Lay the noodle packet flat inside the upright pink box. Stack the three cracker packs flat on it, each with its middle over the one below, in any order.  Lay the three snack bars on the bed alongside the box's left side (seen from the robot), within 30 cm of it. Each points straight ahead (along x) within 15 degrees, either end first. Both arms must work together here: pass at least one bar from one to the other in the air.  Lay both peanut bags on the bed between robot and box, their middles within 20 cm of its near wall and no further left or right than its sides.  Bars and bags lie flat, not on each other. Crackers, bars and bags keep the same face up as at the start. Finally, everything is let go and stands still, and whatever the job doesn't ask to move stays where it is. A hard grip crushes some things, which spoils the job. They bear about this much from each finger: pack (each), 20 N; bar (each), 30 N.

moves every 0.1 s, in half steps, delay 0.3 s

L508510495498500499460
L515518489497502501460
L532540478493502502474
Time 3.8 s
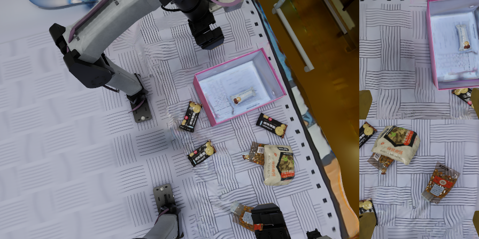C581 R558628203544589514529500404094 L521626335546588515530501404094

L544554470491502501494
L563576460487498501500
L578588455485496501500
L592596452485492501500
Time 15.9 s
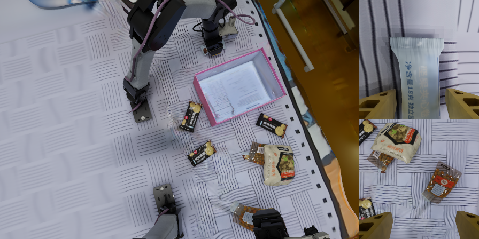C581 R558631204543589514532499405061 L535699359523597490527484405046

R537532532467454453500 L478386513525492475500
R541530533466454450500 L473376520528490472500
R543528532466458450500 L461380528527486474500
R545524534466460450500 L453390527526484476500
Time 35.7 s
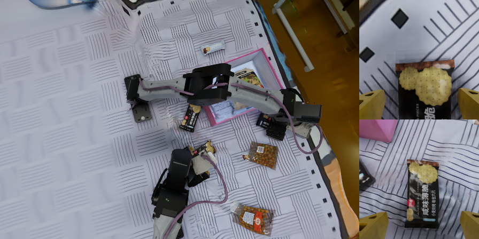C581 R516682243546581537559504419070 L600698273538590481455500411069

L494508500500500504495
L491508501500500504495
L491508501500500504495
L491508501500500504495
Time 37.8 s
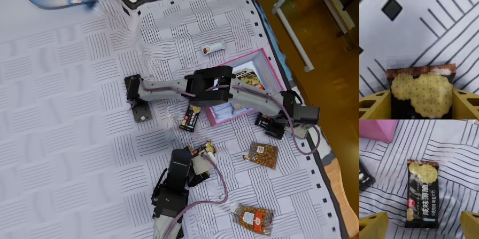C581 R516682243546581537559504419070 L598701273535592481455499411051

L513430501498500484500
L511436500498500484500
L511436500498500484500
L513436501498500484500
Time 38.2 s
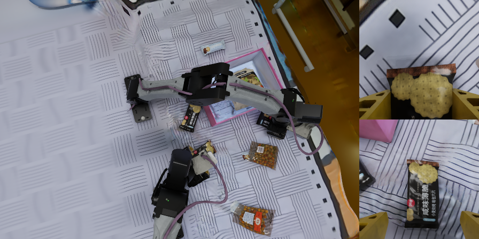C581 R516682243546581537559504419070 L598696272538591481455500411051

L515434499498500484500
L515436499498500484500
L513452499499500487500
L511474500499500491500
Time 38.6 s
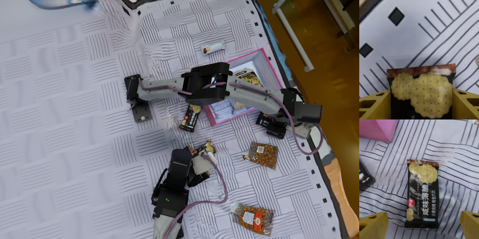C581 R516682243546581537559504419070 L598695272538591481455500411051

L504498500
L499512502
L497516501
L499512502
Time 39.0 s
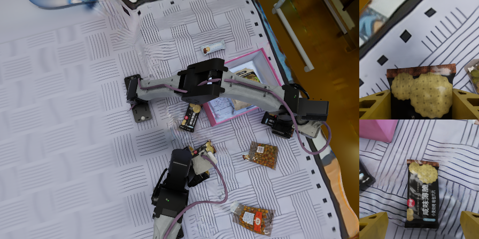C581 R516682243546581537559504419070 L600686272544587480455502411051

L499510502
L500510500
L500510500
L500510500
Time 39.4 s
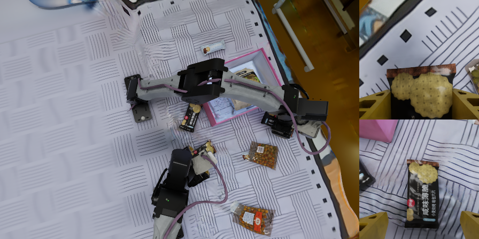C581 R516682243546581537559504419070 L600687272544587480455502411051

L500510500
L500508500
L501496496500500500500
L503480493499502497500
L508448484498502489500
L512414475496504481500
L511366476494500472500
L508318484490496464500
L484312537488474465500
L459332585487454473500
L433388622486438486500
L431436649486428492500
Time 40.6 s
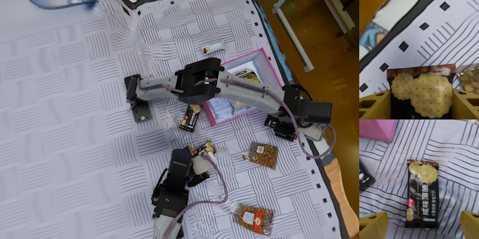C581 R516682243546581537559504419070 L600676269551584478455504411051

L429478655484424496500
L427496650484422496500
L429498640485422494500
L430494636487422490500
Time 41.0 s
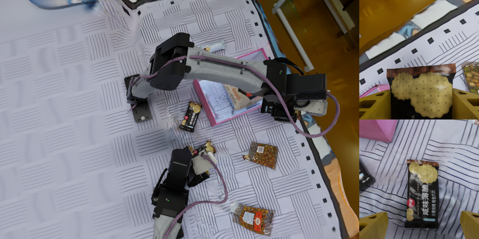C581 R516682243546581537559504419070 L589661286560579490481502402051

L446518612490434494500
L459544589493446502500
L480572550496466511500
L492590525497480518500
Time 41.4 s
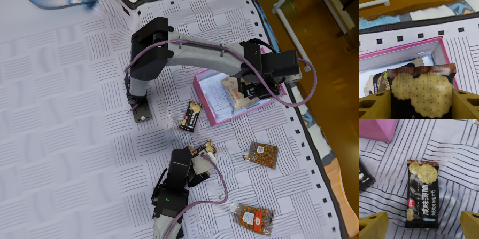C581 R516682243546581537559504419070 L576666309557582508519496402051

L499598513498488521500
L496600509498492523500
L495578509499494519500
L497558507499494513500
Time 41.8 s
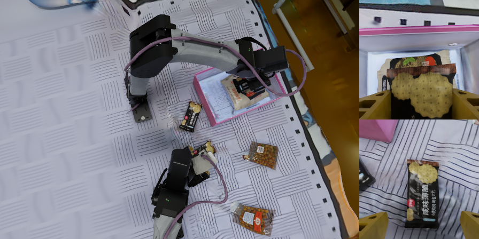C581 R516682243546581537559504419070 L572677316550586515534496406051

L499542508501494509500
L501532509500494506500
L501520509500496504500
L501510509
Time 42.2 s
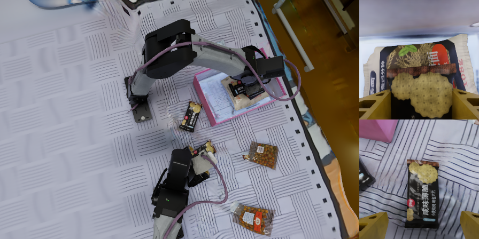C581 R516682243546581537559504419070 L572690316540591514536499407051

L502504507
L502504507
L502504507
L502504507
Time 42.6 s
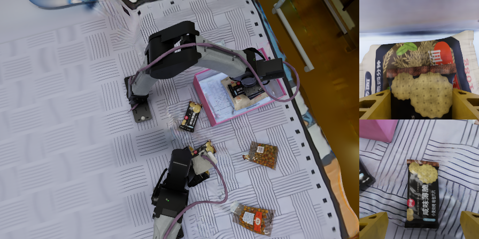C581 R516682243546581537559504419070 L571693316538591514536500407051

L502504507
L500504506
L498504506
L498502506
L496502505
L497502503
L495502502
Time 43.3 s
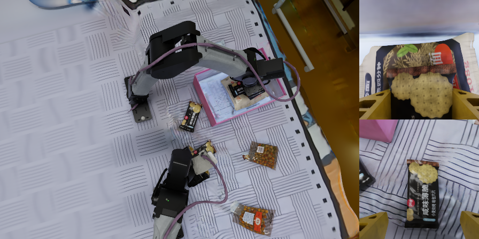C581 R516682243546581537559504419070 L572693317538591514537499407051

L496502500
L496502500
L496502500
L496502500
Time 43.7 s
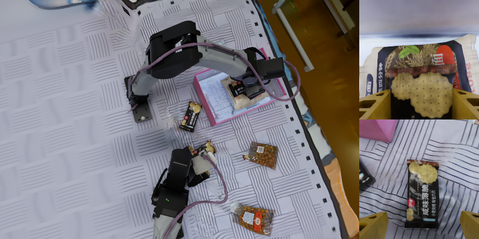C581 R516682243546581537559504419070 L572693317538591515537500407051

L496502499
L496502499
L496502499
R502504501503500499500 L496502499
R503508503507500498500 L496502499
R505518508515500495500 L496502499
R509524514522500493500 L496502499
R514528520524500492500
R517526528526500493500
R519528533519502496500
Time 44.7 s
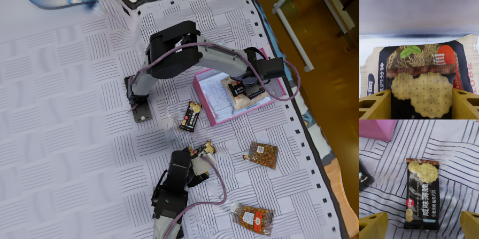C581 R516685243546579539559506419070 L572693318538591515538500407051

R522534537510502497500
R521538534495502502500
R519540529487502506500
R518530526484504507500
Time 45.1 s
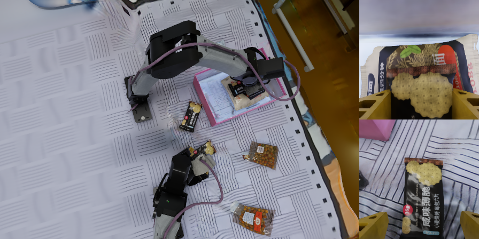C581 R518692244549575545559510420070 L572693318538591515538500407051

R519518533489504506500
R517508533494502504500
R514510520494502504500
R506510507494502504495
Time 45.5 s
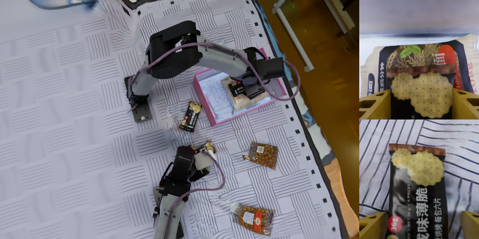C581 R520701245547582533557501418070 L572693318538591515538500407051

R503510499494500504495
R502510494494500504495
R500510494494500504495
R501510492494500504495
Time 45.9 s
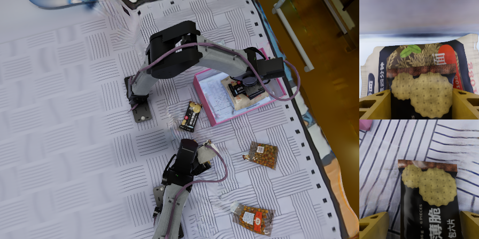C581 R521701249547582532556500417066 L572693318538591515538500407051

R501510492494500504495
R501510492494500504495
R498510493495500502495
R495510492495500502495
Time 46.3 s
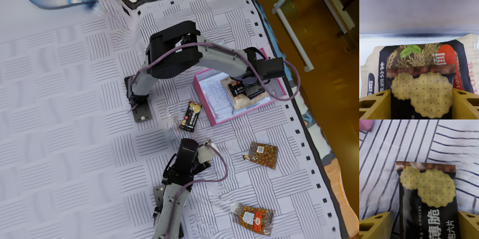C581 R522701250547583532556500417060 L572693318538591515538500407051

R495510492495500502495
R495510490495500502495
R495510490495500502495
R494510489497500503495
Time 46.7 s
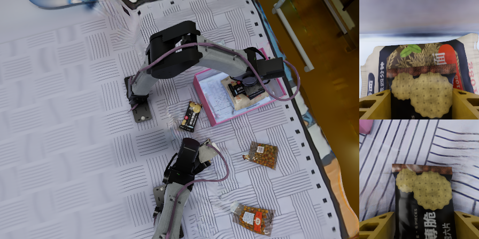C581 R522701250546583532556500417053 L572693318538591515538500407051

R495508490
R495508492497500503508
R495496492504500501500
R496484494510500497500
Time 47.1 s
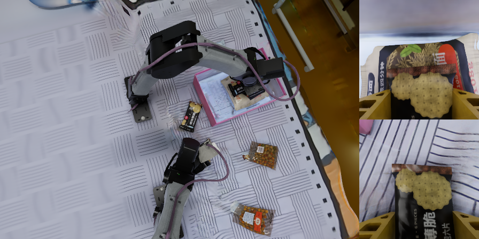C581 R522701250547583532556500417050 L572693318538591515538500407051

R496460494524500494500
R499436502534500490500
R504422512544500487500
R511410528549502485500
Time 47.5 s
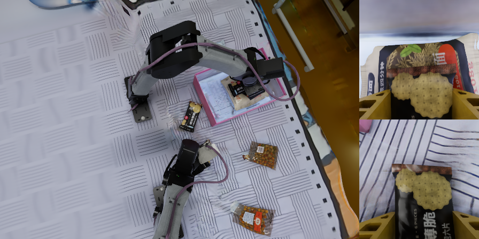C581 R522701248546582532556501417050 L572693318538591515538500407051

R512422530542502486500
R513434528535502488500
R511448526525502490500
R512456524523502492500
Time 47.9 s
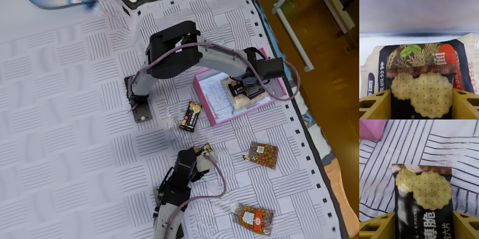C581 R520694246549576544557511418050 L572693318538591515538500407051

R511458526520502493500
R511458526520502493500
R511458526521502491500
R513458527521502491500
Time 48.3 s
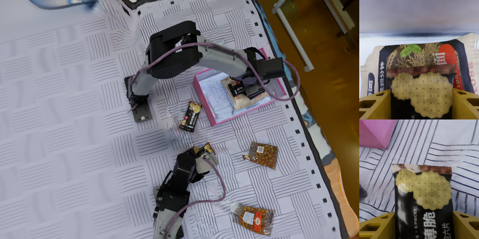C581 R520692246549573547557513419050 L572693318538591515538500407051

R511460526520502493500
R511468521516502493500
R509476516510502495500
R506482511508502497500
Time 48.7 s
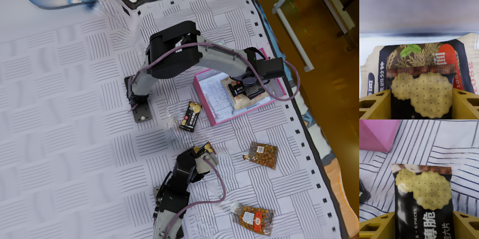C581 R521691247550571549557515419050 L572693318538591515538500407051

R506486507
R505488504
R504492501
R502496501
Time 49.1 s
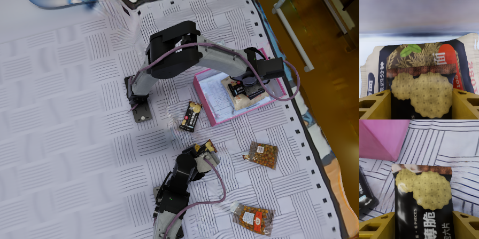C581 R521689249551568552557518420050 L572693318538591515538500407051

hold
hold
hold
L500500500500500500512
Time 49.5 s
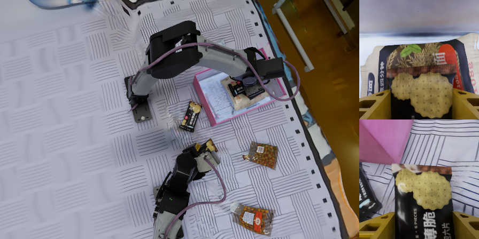C581 R522687250552567553557519420050 L572693318538591515538500407051

L500500500500500500512
L501500498500500500508
L503500497
L503498497
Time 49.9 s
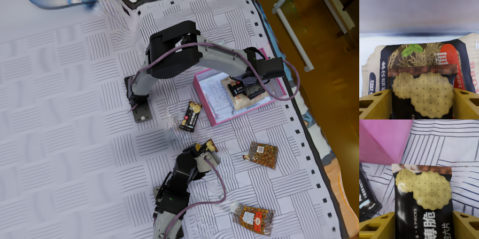C581 R522687250552567553557519420050 L571693318537591516538500408058

L503498497
L503486499501500496500
L503472499500500494500
L505440498501500486500
L505412498502500477500
L511380498502500468500
L522354500503500458500
R503488503503500499500 L525342503505500455500
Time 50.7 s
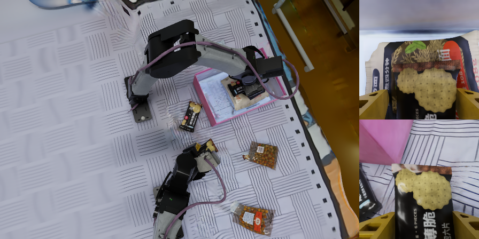C581 R522687250552567553557519420050 L570692318537592515538500408062

R506474507505502498500 L522340504505498455500
R514440520510504497500 L495362528505492459500
R521414529512506496500 L472380549505486465500
R537398553505508498500 L439418579504476474500
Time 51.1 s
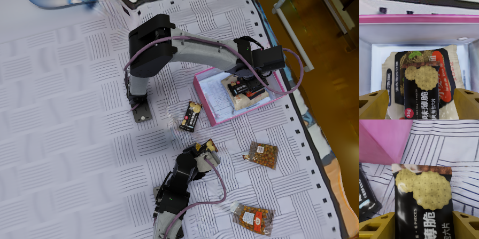C581 R522687250552567553557519420050 L570676318548586516538496407062

R549402568495510502500 L419448608505468482500
R562436584480512507500 L408472616503462486500
R564468589472512511500 L408476616505462487500
R569494593470512512500 L406472614506460485500
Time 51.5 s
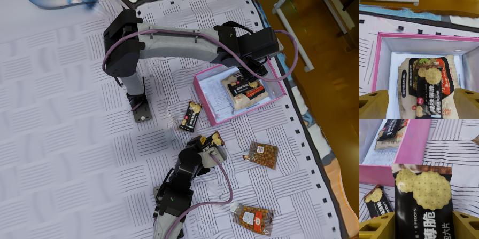C581 R526670258555561556555524420050 L562661325558579521543492410062

R573502599472512513500 L406466614508458484500
R577506607477510510500 L412464612508458484500
R578508608479510509500 L416466607510458485500
R580508610484508507500 L426468596510462487500
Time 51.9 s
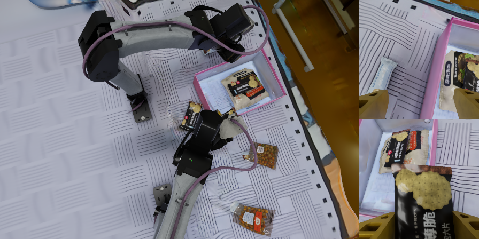C581 R538663277556570545549517414050 L543662343551579533563492422062

R581508611487508506500 L434468586510466487500
R577524605490508505500 L450466573511472487500
R572538597490508505500 L461466562511476489500
R546580559482506508500 L477466547511482489500
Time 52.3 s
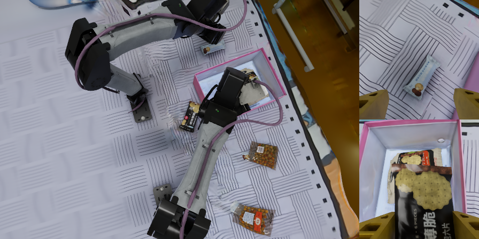C581 R552661300555574538544512411050 L527662359543578545579492439062

R525612525474504511500 L485466539511486489500
R507624494469502514500 L495466530511492489500
R501616486472502513500 L501466524511494489500
R501592486479502509500 L507466520513496490500
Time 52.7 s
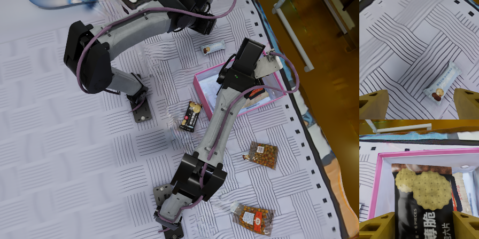C581 R564665318556575535541512410050 L519662367537578550585492449062

R502572488484502507500 L508466518513498490500
R504556491487502506500 L509466516513498490500
R503550493490502505500 L508466518513498490500
R502540490492502503500 L509468516511496489500
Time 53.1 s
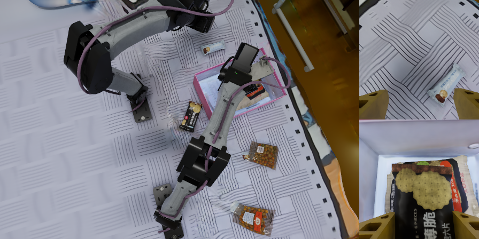C581 R563681317551582525541503409050 L518662368536578550586492450062

R502530490492502503500 L507472516510496491500
R502524490493502502500 L506480513507498494500
R502524490493502502500 L503486510506498496500
R502524490493502502500 L502490507
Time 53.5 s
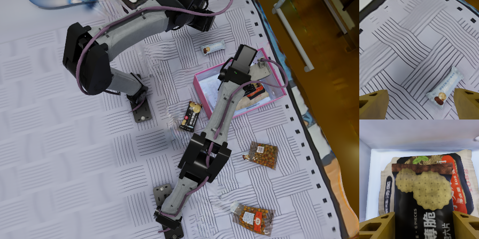C581 R564686317550583523541501409050 L519660369538576552586491450062

R502524490495502502500 L502492505
R502522490495500502500 L501494503
R501516492
R498512493
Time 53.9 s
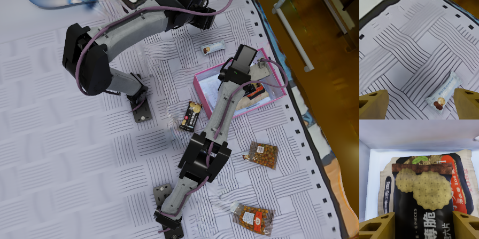C581 R564686317551583523540500409050 L519658370539574554586490451062

R496512494
R495510496
R498504499
R498504499
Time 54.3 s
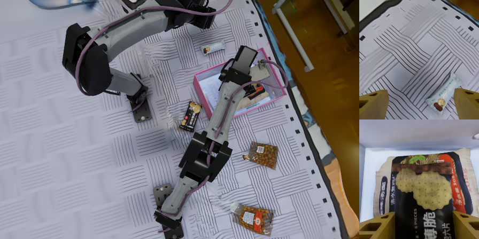C581 R564688316550584521540500408050 L519658370540574555587490451062

hold
hold
hold
hold
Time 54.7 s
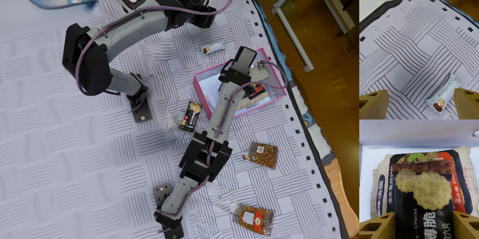C581 R564688316550584521540499408050 L519657370540573555586490451062

R498500499499500502514
R498500499499500502513
R498500499499500502507
hold
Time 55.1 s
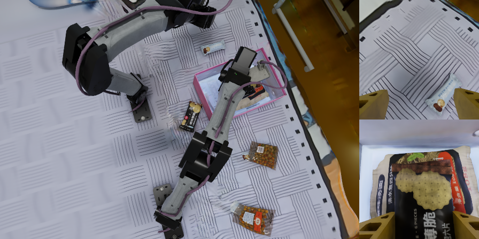C581 R564688316550584521540499408050 L519657370540573555586490451062

hold
hold
R500484504504500500500
R500468504508500497500
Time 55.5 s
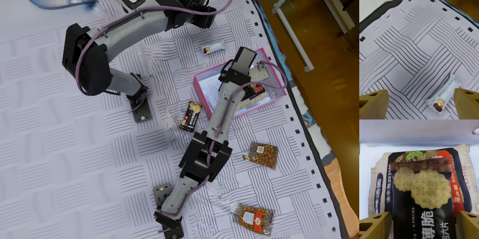C581 R564689315550584520540498408063 L519657370540573555586490451062

R502438505513500494500
R502408507518500492500
R502372507524500488500
R502340507531500486500
R494320500534498483500
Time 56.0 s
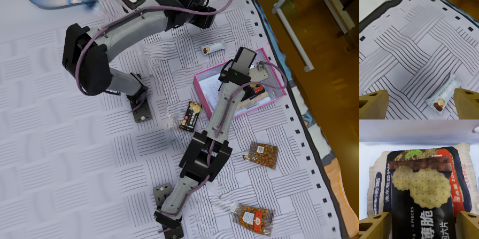C581 R564689315550585520540498408063 L519658370540574555587490451062

R484318492534496483500
R450356468527484487506
R421394450522476487506
R397430434520466488500
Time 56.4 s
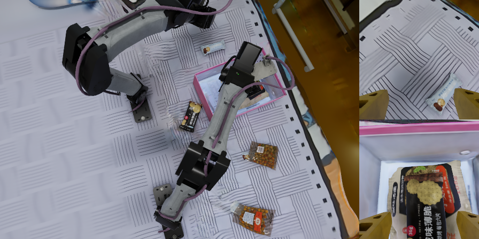C581 R564672315554580528540505409063 L519658370539574555587490451062

R381440441523458485500
R374438449531452482500
R373434451538450478500
R374432449544448476500
